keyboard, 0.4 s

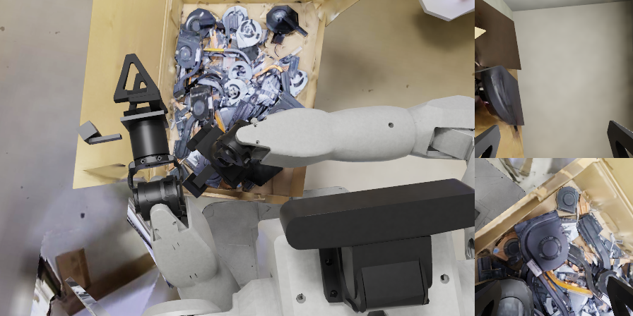R -53 1066 92, -27 96 -8, -72 -15 68, 89. L -162 766 211, -19 3 98, 7 -100 5, 89. Camera 1222, 0 100 9, 100 0 0

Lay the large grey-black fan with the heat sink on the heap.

R> d2 f2 s3 i3 q11 l12 x1
